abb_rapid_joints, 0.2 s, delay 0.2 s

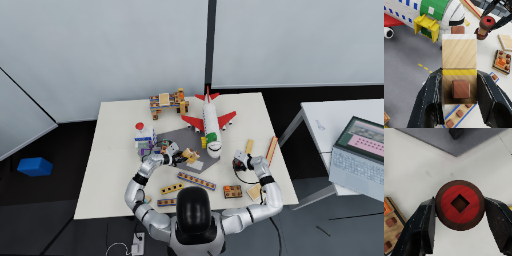R joints -42 -88 34 6 45 27 54, 306 -256 110, 38 42 -82, 81 -58 8, 51. L joints -70 57 -33 1 -68 55 -33, 338 25 194, 27 -84 -48, -89 -41 20, 31. Camera -83 6 1153, 52 -3 -85, -9 -100 -2
T_ROB_R: MoveAbsJ [-42.0,-87.6,34.3,5.7,44.7,27.3,54.0], vmax, fine, tool0;
T_ROB_R: g_MoveTo 51.4;
T_ROB_L: MoveAbsJ [-70.4,56.6,-33.4,0.7,-67.6,54.5,-32.8], vmax, fine, tool0;
T_ROB_L: g_MoveTo 31.3;

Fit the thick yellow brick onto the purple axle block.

T_ROB_R: MoveAbsJ [-29.4,-93.4,30.6,-9.4,45.5,8.9,40.9], vmax, fine, tool0;
T_ROB_R: g_MoveTo 39.2;
T_ROB_L: MoveAbsJ [-70.5,56.6,-33.4,0.7,-67.6,54.5,-32.8], vmax, fine, tool0;
T_ROB_L: g_MoveTo 18.8;
